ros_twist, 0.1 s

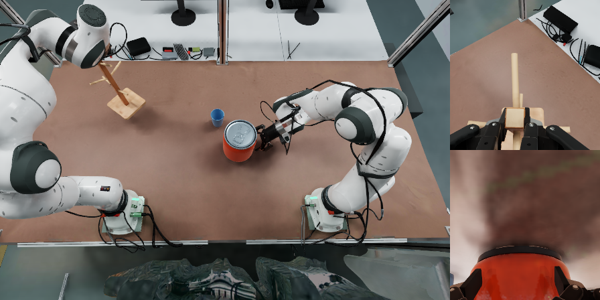R 334 -166 44, -20 72 -66, -97 -25 2, 89. L 552 553 462, 35 48 -80, 80 -60 -1, 23. Camera -166 13 1167, 38 -1 -93, -1 -100 1

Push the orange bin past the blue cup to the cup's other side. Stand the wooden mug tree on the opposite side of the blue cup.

right_twist: {linear: {x: -0.013, y: 0.120, z: 0.005}, angular: {x: -0.01, y: -0.02, z: -0.05}}
right_gripper: {position: 0.089}
left_twist: {linear: {x: 0.000, y: 0.000, z: 0.000}, angular: {x: 0.00, y: 0.00, z: 0.00}}
left_gripper: {position: 0.000}
